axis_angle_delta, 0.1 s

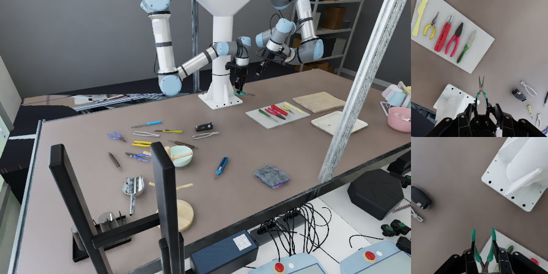R 281 -26 185, 0 0 -100, -56 83 0, 39. L 372 34 309, -28 -19 -94, 56 -83 0, 50. Camera 1445 -870 789, -74 38 -56, 45 89 0

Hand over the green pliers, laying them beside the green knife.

right position: 2.2 1.4 6.9; rotation: 0.03 0.00 -1.00 0.3; gripper: 0.0
left position: 0.0 0.0 0.0; gripper: 5.0
